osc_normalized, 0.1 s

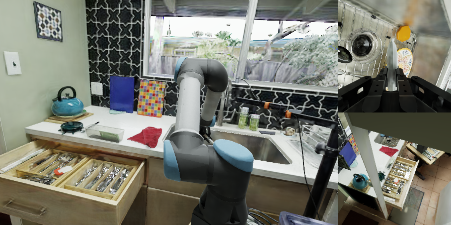R 326 -591 204, -64 -39 -67, -46 -50 73, 12. Camera -123 483 703, 59 -76 -27, -78 -62 7

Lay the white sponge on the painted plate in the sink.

[-0.158, -0.020, -0.068, -0.048, 0.037, -0.068, 1.00]
